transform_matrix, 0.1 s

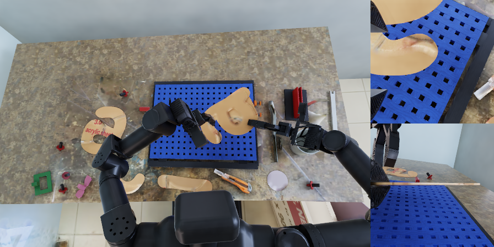R 428 -213 166, 34 90 -29, 8 -34 -94, 3. L 412 -7 143, 1 -32 -95, -43 85 -29, 77. Camera 145 -14 1127, 28 9 -95, 1 -100 -9
right matrix: 0.938 0.084 0.338 0.428 -0.292 -0.336 0.895 -0.213 0.188 -0.938 -0.290 0.166; gripper: 0.003
left matrix: -0.901 -0.433 0.011 0.412 -0.413 0.853 -0.320 -0.007 0.129 -0.293 -0.947 0.143; gripper: 0.077

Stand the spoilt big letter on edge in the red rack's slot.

right matrix: 0.873 0.358 0.331 0.440 -0.170 -0.413 0.895 -0.234 0.457 -0.838 -0.300 0.199; gripper: 0.000
left matrix: -0.899 -0.438 0.023 0.415 -0.422 0.850 -0.314 0.047 0.118 -0.292 -0.949 0.169; gripper: 0.078
